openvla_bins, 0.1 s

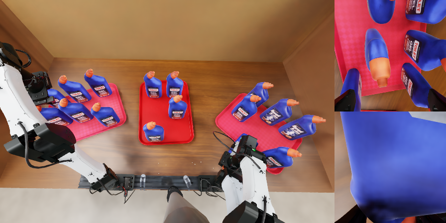R 290 269 750, -4 45 89, 83 52 -22, 45. L -474 -69 612, -14 23 96, -36 -92 17, 71. Camera 811, 1 -42 -91

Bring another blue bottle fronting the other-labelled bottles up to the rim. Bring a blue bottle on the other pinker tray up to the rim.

131 121 122 127 127 128 1 128 128 128 128 128 128 196
